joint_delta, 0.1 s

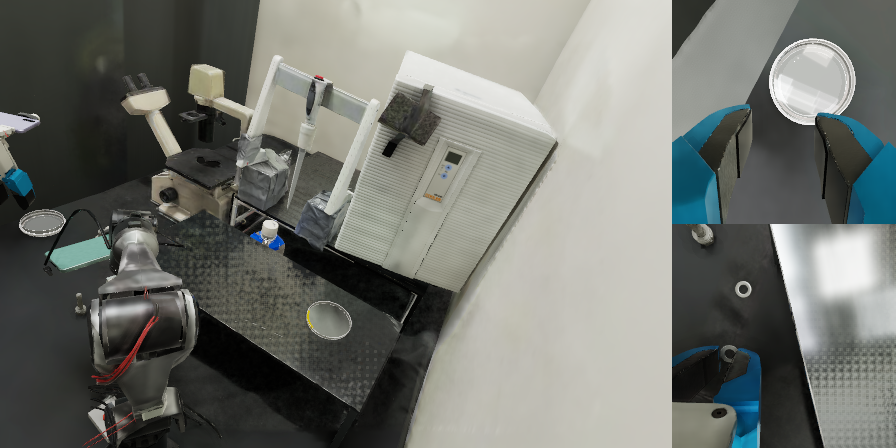R joints 51 69 -47 6 55 111, 146 -80 48, 8 18 -98, 94 -33 2, 16. L joints 22 67 -64 3 69 132, 250 382 97, 27 13 -95, 39 -92 -1, 44. Camera -242 -525 782, 82 19 -54, 38 -88 27

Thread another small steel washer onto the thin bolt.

R534471499510439552485 L500500500500500500499
